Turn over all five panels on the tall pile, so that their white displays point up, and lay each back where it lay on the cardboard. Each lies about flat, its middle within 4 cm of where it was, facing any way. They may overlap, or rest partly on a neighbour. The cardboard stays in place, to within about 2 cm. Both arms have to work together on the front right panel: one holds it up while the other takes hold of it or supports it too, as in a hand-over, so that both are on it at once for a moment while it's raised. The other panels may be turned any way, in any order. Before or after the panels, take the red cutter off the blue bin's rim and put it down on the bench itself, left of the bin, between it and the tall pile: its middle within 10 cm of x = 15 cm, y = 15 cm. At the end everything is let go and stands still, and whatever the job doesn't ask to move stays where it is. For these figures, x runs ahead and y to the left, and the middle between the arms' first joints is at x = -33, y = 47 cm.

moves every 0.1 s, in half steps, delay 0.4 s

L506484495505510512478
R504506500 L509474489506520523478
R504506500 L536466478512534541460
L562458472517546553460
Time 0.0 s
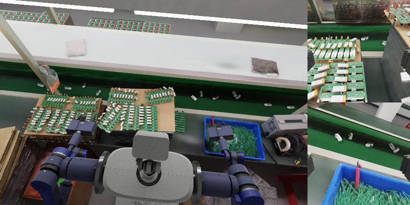C559 R616780384508536593596472503082e626782235 L397765385506537593600502493082e381774238

L587476469515546555470
R502502500 L607492467515544553486
L615496467517544549494
L617496468519544548500e436506581
L613496469523540546500e458520586
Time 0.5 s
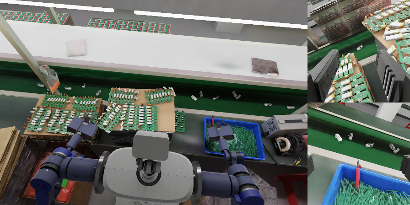C559 R616780384508536593596472503082e626782235 L411755380525529592582544464026e362768240

L615496469526538544500
L611508465530524535500
L613514463533514527500
L613524459531508525500
L609524459533502525500
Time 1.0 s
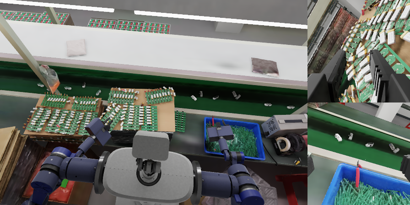C559 R616780384508536593596472503082e626782235 L444753371548528583534582453021e352769253

L607528459532500523500
L607528459532500523500
L594526471526498518500
L580526480517496510500
L550516493511494505500
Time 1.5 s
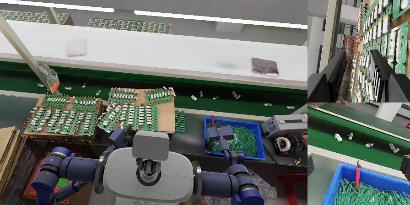C559 R616780384508536593596472503082e626782235 L475759360550512586507598482021e368777254

L528514499
L508508503
L498504502
L496502502
L494502505
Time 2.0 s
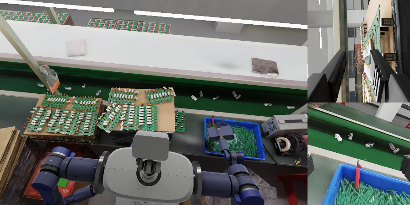C559 R616780384508536593596472503082e626782235 L494764354548503588497600498021e381781253

L494502505
L494502503
hold
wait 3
L502508504
L507514505
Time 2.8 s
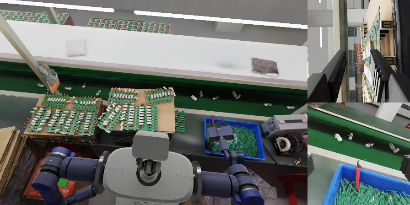C559 R616780384508536593596472503082e626782235 L494764355548503588497600498021e383782254

L511524513
L514532521500498500500
L517526530
L519516534
L519506534
L519498534
L512498525500500500493
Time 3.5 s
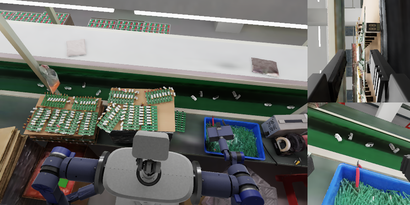C559 R616780384508536593596472503082e626782235 L497771359546504589497600497021e385784258

L507498513500500500493
L503500506500500500482
L500500504502500500484
hold
hold
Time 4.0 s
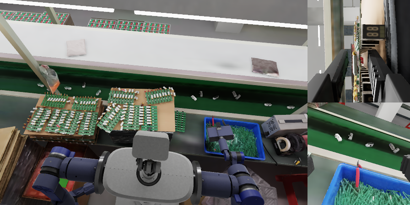C559 R616780384508536593596472503082e626782235 L501771366546504589498600497016e390786263

hold
hold
R488490499503494508495 L500486500
R476480498504488518495 L500472500
R452462499506478536472 L498444500504504498499
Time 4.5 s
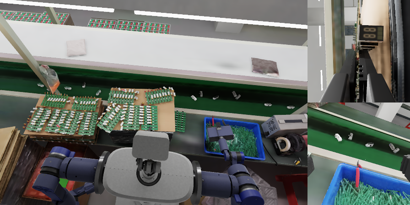C559 R616780384508536593596472503082e629780236 L501771367546503589498600498002e391787264

R430446499505468550473 L494416499506510495499
R417438496499462556461 L484410500502526498499
R415436494494458559471 L474414501500542498499
R413442492486458560477 L464440500500558496499
R408448489480456560488e602420574 L460470500500572500499
R404452485472454559494 L454488504502576502499
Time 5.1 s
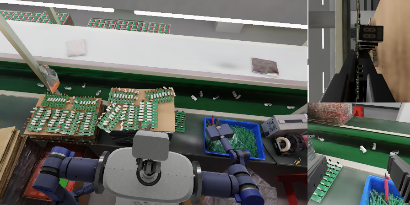C559 R601769384473530592596508525043e648771240 L500755367555501583498600500002e383784271

R406454485463454558500 L446494507504578504499
R406454485459452552500 L444498507504574504499
R406448487455450549500 L443502512504570502499
R406450487450450541500 L459494512506550501499
R406448489447448537500 L473492511506532501499
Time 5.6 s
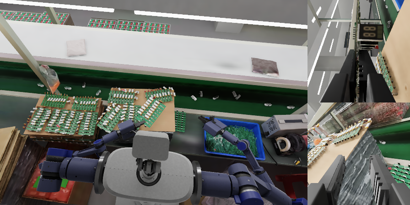C559 R576755380425519564559564550021e670757260 L490746365595500530501600498002e345767309

R406456489450450527500 L488496503502516500499
R409462493456454518500 L496500504
R413472492465462511500
R417480494473468507500
R441486496482478504500e441514558
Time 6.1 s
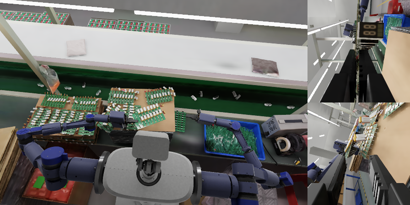C559 R551743376401505516509597523021e662762289 L480746367600500490500600500002e329736336

R464492498490488503500e459510534
R482496498496494502500
R496498498
hold
hold
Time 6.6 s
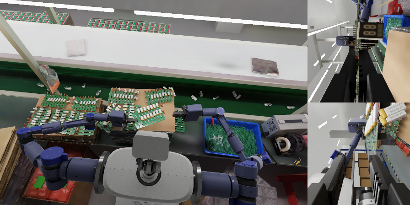C559 R533739374401499489499600500021e648765311 L480746367600500490500600500002e329736337

R494506499
R487512495
R477524492500500500505
R469532489500500500505
R461526490
R457518492
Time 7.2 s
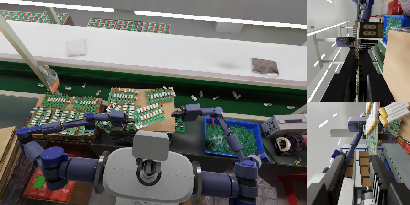C559 R531740374401499488499600500022e645767312 L480746367600500490500600500002e329736337

R459510492
R463502494
R476500496500500500493
R486500499500500500493
R492500499500500500478
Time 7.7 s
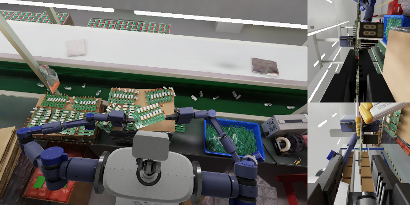C559 R521746372401499488499600500025e641770311 L480746367599500490500600500002e329736337

R496500498500500500480
R500500500500500500493
hold
hold
hold
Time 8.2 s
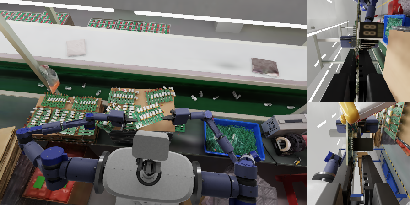C559 R518746372401500489500600500002e638771312 L480746367600500490500600500002e329736337

hold
hold
hold
hold
hold
L502500500500500500514
L502500500500500500505
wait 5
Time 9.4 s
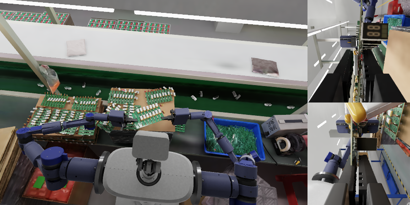C559 R518746371401500489500600500002e638771312 L480746367600500490500600500005e329736337

L494500501500500500516
L486500501500500500516
R500498500 L466500503500496502509
R502498502 L448500507500492502500
R504496500518510502499 L444502507501476508500
R504496498534518503499 L446506507499460514500
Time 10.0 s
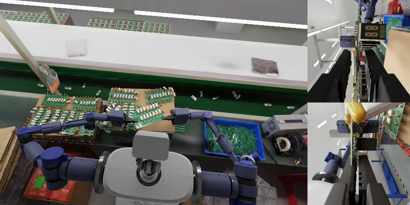C559 R518746371401500489500600500002e638771311 L479746367599500490500600500019e327735334

R495500494558530498499 L430508507498446516500
R489500489578542496499 L414514504496438517500
R487504487583544488499 L394518506491436513500
R487508487584546480499e478538404 L381526500485438512500
R489516489584546472499e472536400 L371532501485434512500e538534271
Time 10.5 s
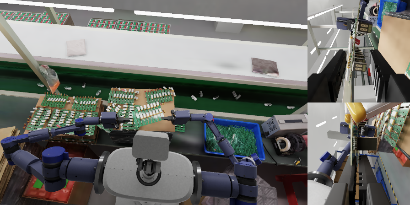C559 R517745371400500502501596528002e639774303 L464746370598508519491600501021e318732312

R491526491581546466499 L371522501487434509500e571538278
R491532491578546458499 L399536478486432505500
R493530493574546453499 L424530465492430501500
R493534491569546443499 L453534448499430494500
R493534491564548439499 L475542434505434493500
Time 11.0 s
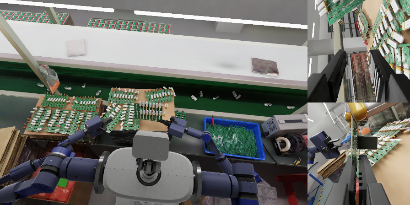C559 R514748369411500546542541581002e633783278 L434749371569522569483598486021e330738258

R493534493558544432499 L484552443513452491500e860364362
R491532493553540426499 L490556459523472492500
R491530495551538421499 L493546473520486494500
R492530497546534413499 L496526484516496496500e574498513
R490528499538528414499 L497512494508498499500e535506509
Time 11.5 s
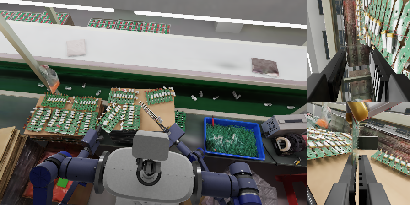C559 R512757367440501580571456555002e609786247 L423758359522515596496599485021e392738206

R488526499532526412499 L498502500
R490520497520518436499
R492512501510508461499
R496502500504504482499
hold
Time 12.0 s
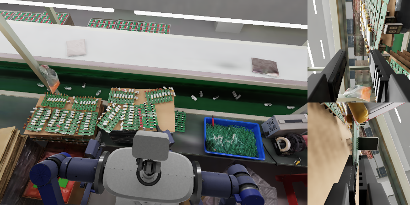C559 R510764367467501595517402507002e579776223 L422765355516503599499600497021e423728203

hold
hold
hold
R504508502 L500508502
R506516503 L501516506500498500500
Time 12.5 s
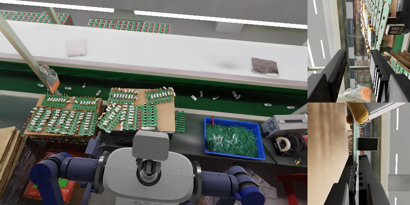C559 R509766367472503596500400503002e567769217 L422765355516503599499600497021e423729204

R509528505 L502522516500496500500
R511540505 L502528524502496500500
R506532503496500500514 L503520532
R502518502494500499506 L504512538500498498500
R498502502485500495508 L504504538
R498494502477500494507 L504500536
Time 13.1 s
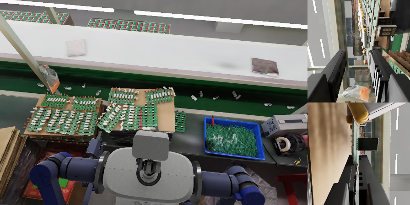C559 R511772368472503596500400503005e568770218 L422770359514503599499600497021e424734206

R503492492477500494500 L502498524502500500492
R506496481479498494500 L503498514502500500492
R510494463490500497500 L503500508500500500482e486510501
R513490448 L500500504500500500485e484506500
R510494457
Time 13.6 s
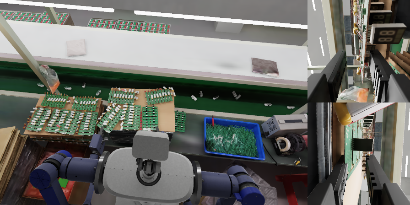C559 R512773367472520594495402519016e570769217 L423771367513502599500600498016e424743211

R507492471502498502500e517482472
R505496485e513494487
R502502496
hold
hold
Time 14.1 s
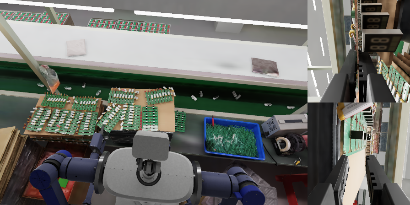C559 R514769358472521594495402521016e572766212 L423771368513502599500600498002e423745211

hold
R510494503508494501500 L500488500500500502499
R523486506515486505500 L500476498
R543474512527470509500 L500450498502504524499
R562464520538458514500 L502428498506508546499
R569468544531452511500 L504420500513510571499
R568474560521450508500 L504416500519514593499
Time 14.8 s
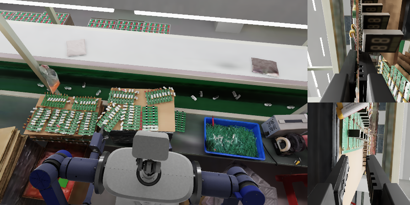C559 R516768358467515593496401515016e589769220 L423769368512503599498600497002e420745211

R564482580510452499500 L508430499522514598499
R562484598501452492500 L512446499522514600499
R560478605499454490500 L516464498524514600499
R565480606501456488500 L518476496528516602499
R555488609501456490500 L518494498530516602499
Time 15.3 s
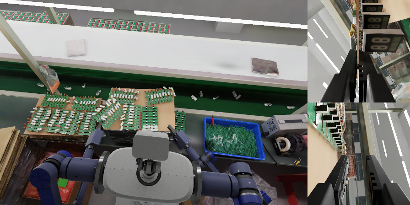C559 R534760373426491567508400496016e652764270 L425747367522502598426565516002e401746211

R545492610501456490500 L518508498532516599499e376512546
R529504608503454492500 L518524496536516597499e425506531
R519516611503456492500 L518538496538514597499
R512524601501464492500 L516554498540514601499
R502524584502466496500 L514560499542514596499
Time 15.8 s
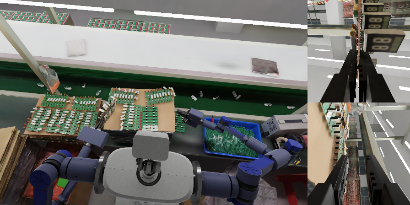C559 R547758398406498535502400502016e671730316 L429744367533502594408479533002e372751218

R500520558500480498500 L512566497541514590499
R497512528498488498500 L510570497540514584499
R499506510500494500500 L504550500530510559499
R500500504 L502530500520506536499
L500514502510502517499
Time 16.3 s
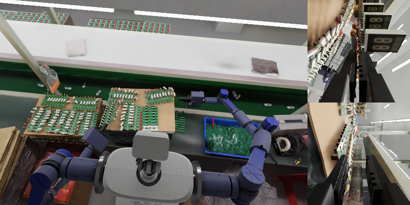C559 R549763421400502503498400500016e651726341 L433759366544502590469407518002e351751229

hold
hold
hold
L502508500
L504514500
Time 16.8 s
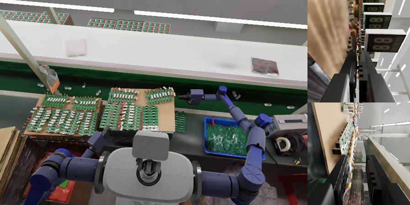C559 R550764423400503501497400500016e644726345 L433767366548502588502400502002e344751236

L504524500
L504530500
L502518500494500503514
L500504502488500505508
L500498500481500508508
L500496496475500512500
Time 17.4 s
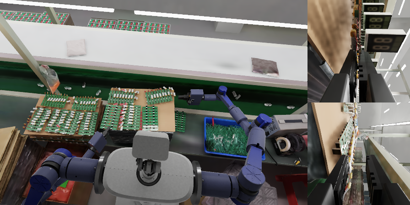C559 R550764423400503501497400500016e644726345 L434772366548502588502400502002e347753234

L490494483479500508500
L485498469484498504500e551472449
L492490459500496500505
L503480451511492493505
L544478459519484490500
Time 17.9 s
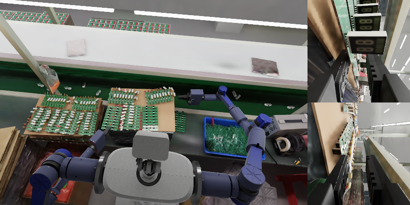C559 R550764423400503501497400500016e644726345 L433771364547521585511402518015e360751223

L582476472523476490500e584522476
L605484486515472492500
L616490497508470495500
L605496502502472496500
L591498503500476496500e661482486
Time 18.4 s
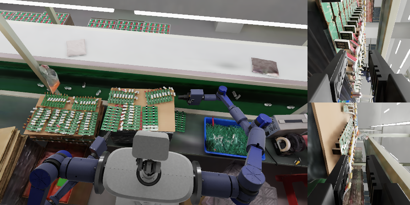C559 R550764423400503501497400500016e644726345 L441766355537508592504400506020e369745216

L560502500500484498500e604484496
L534502503500490498500
L514500501
hold
hold
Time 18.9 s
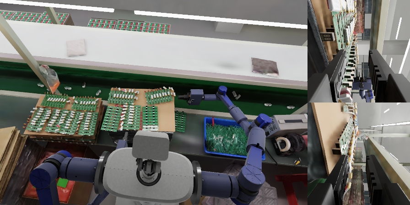C559 R550764423400503501497400500016e644726345 L467764354516503599501400503020e406747211

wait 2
R496506500 L499508506
R492514499 L499514510
R482522498 L500522520
R472528497 L501532530500498500500
R464522498 L502524538
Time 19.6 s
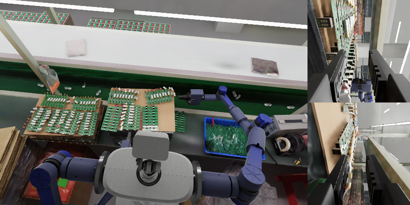C559 R549765423400503500497400500016e643727346 L468765355514503599501400503020e412748212

R460514498 L502514542
R462506500 L504508542
R464502500 L506502540
R474500499 L503498528500500500494
R486500499 L502498516500500500494
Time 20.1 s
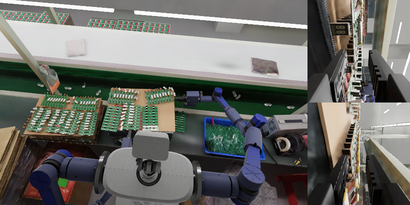C559 R542770423400503501497400500016e640730347 L468771363513503599501400503020e416753216

R494500501500500500484 L501500508500500500483
R496500500500500500484 L500500504500500500485
hold
hold
hold
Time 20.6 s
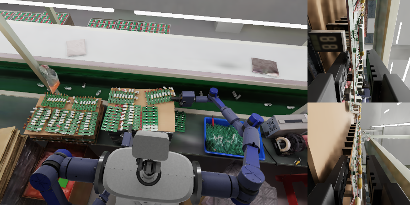C559 R536770422400503500497400500004e637731348 L469771369513503599501400503003e420757220

hold
R502488500498500498499 L500486500500500498499
R502474500496500498499 L500472498500500496499
R500444498472502501499 L500444498501498472499
R502418500450506503499 L498416498501496448499
R502406498424508503499 L496406498502498419499
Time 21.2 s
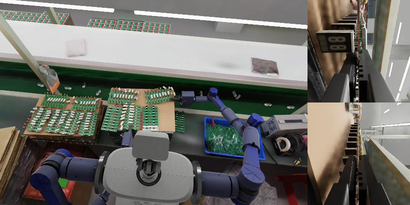C559 R535770422400504500496400501002e639729348 L469771370513503599501400503002e421757220

R500404498400508504499 L496404500504500397499
R500418500394508506499 L494434499503504391499
R502432500392510507499 L492462497503506389499
R502450504394510506499 L492486497501508391499
R503462506394508508499 L489502495501510391499
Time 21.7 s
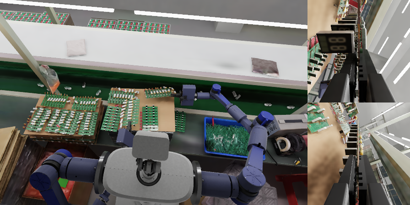C559 R535749421400503503500419558002e647718346 L468749369511495599443418502002e418758221

R501486508393508511499 L485514495496510394499
R501508510393508511499 L488522497492512394499
R502528516395508512499 L489530495487510393499
R502544518395508514499e485512510 L489532495483510393499
R503564530393508515499e473530515 L490536497482506395499
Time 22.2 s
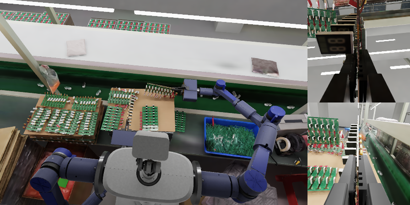C559 R536737422401501510510512599002e651705346 L465746368507487599401512509002e403772233

R504580540397508516499 L492538497480502399499
R504586542413508515499 L494548499483500413499
R504586540427506513499 L496558498487498429499e474512525
R501562526455504508499 L498546500494500456499e474512525
R497536514478502504499 L500532500500500478499
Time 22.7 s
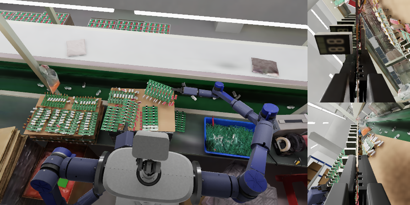C559 R537750430401501517508592538002e645707349 L463756367505497600462592504002e393777241

R498514504490500503499 L500516500501498490499
R500504502
hold
hold
hold
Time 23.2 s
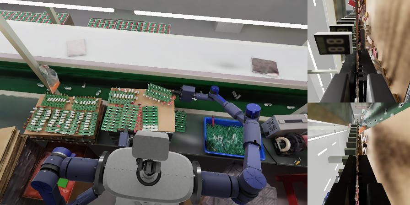C559 R537765435402502519502600500002e636715353 L462766367504502600499600498002e389778244

R500508500 L502508500
R500516498 L504516500
R502528498 L506526499
R504540498 L506534499
R500528498498500496514 L504524500494500501514
R498514498497500492507 L502510500490500501507
